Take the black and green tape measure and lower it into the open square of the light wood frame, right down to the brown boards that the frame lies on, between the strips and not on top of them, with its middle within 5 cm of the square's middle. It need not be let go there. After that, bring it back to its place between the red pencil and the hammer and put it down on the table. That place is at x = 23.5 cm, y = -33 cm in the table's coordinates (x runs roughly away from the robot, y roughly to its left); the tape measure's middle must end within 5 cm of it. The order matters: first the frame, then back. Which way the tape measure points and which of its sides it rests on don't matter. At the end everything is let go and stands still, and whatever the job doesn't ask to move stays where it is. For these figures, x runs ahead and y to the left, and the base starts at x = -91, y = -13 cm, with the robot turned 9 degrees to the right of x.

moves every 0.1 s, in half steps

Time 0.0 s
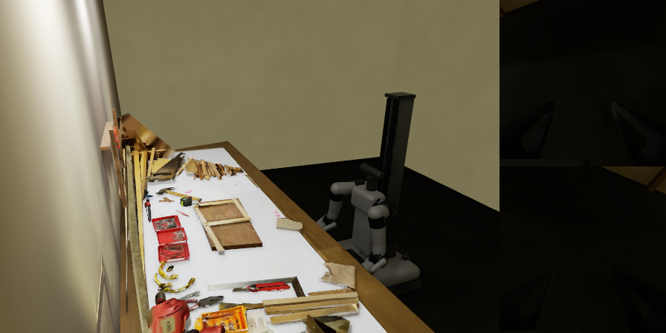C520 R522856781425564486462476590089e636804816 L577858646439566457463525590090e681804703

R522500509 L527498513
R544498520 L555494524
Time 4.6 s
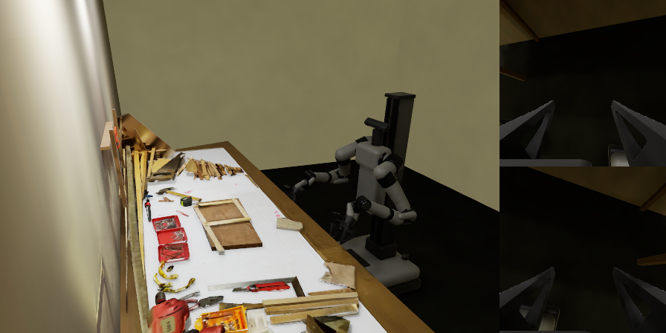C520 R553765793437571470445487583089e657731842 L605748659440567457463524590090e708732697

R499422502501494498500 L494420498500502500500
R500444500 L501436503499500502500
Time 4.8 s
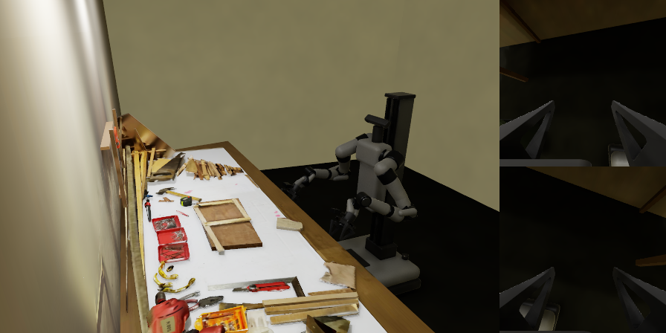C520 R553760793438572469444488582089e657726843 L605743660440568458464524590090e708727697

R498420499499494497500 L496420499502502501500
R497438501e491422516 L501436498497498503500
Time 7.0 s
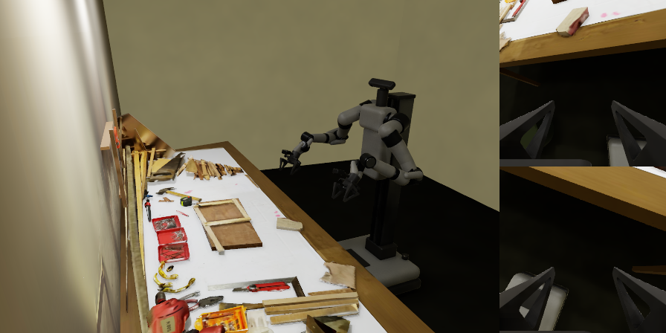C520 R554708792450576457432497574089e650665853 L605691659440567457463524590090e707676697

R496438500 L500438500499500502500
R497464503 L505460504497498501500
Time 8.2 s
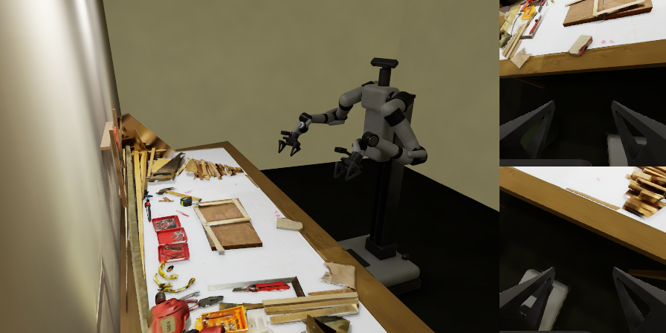C520 R553679792455576453428500569089e646633856 L605664659440567456463525589090e708649697

R505490498 L502478501
R500496504 L501494507
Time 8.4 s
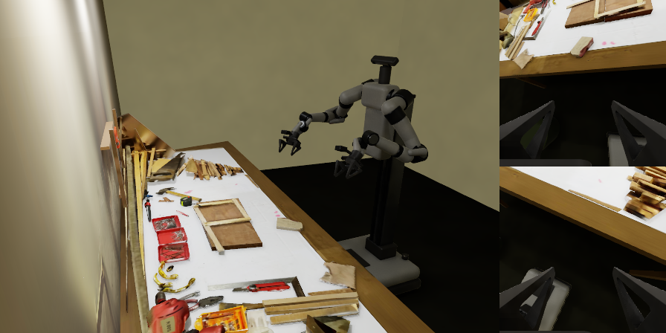C520 R553678791456576452428501569089e646631856 L606663659440567456463525589090e709647698

R499500504 L499494502
R500502504 L499496502
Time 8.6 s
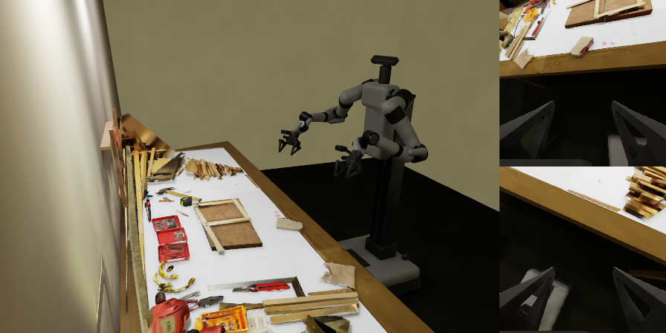C520 R553678792455576453428500569089e646631856 L606663659440567456463525589090e709647698

L499496502
L500496500
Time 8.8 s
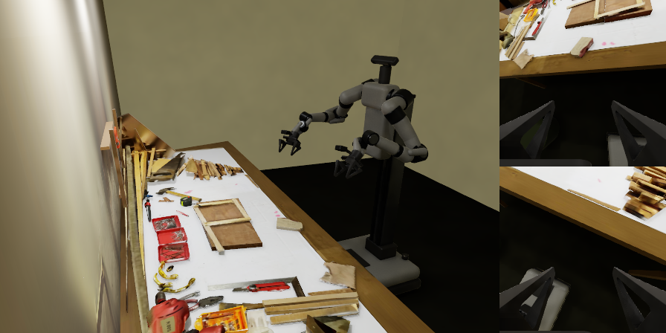C520 R553679792455576453428500569089e647631856 L606663659440567456463525589090e709647698

L500496500
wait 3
B505501499
B510502499
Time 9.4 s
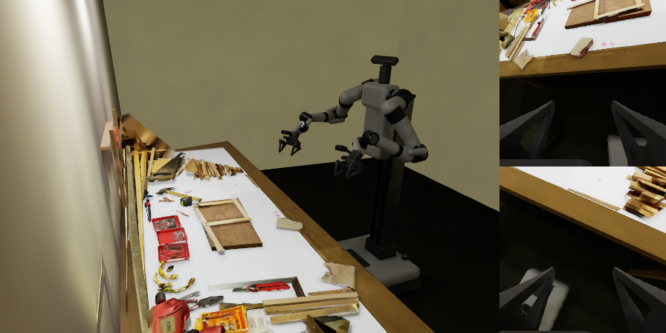C520 R553679792455576453428500569089e646631856 L605663659439566456463525589090e708647698

B514503500
B518504500
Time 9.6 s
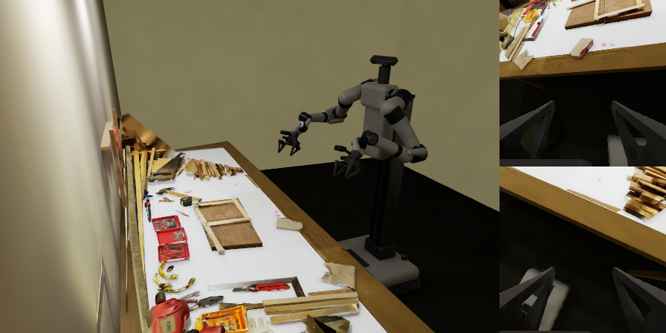C520 R552679791456576453428500569089e645631855 L604663659439566456463525589090e708647698

B519504500
B519504500
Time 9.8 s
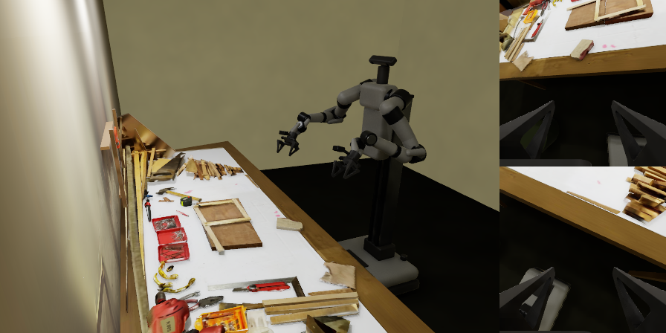C520 R550679790456576453428500569089e643631854 L602663657439566456463525589090e705647696

B519504500
B519505500
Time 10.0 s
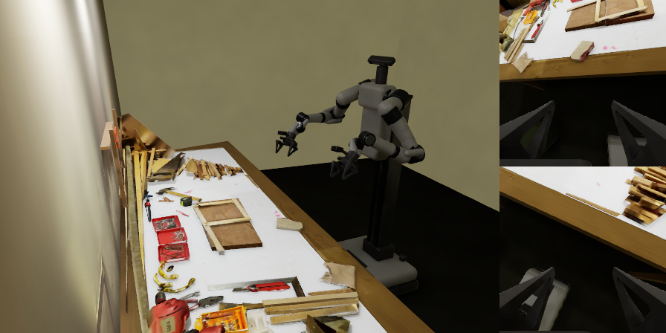C520 R548679789456576453428500569089e641631852 L600663656439566456463525589090e703647695

B519505500
B519505500
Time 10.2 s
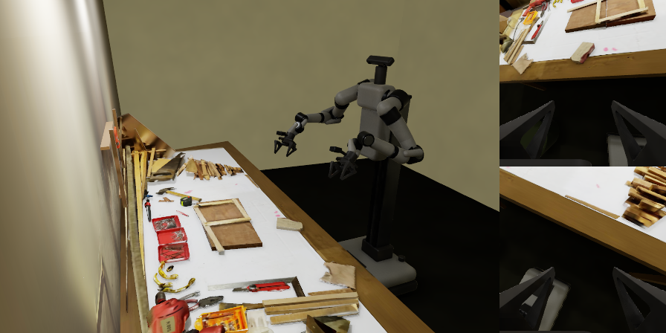C520 R546679787456576453428500569089e639631851 L598663655439566456463525589090e701647693

B519504500
B519504500
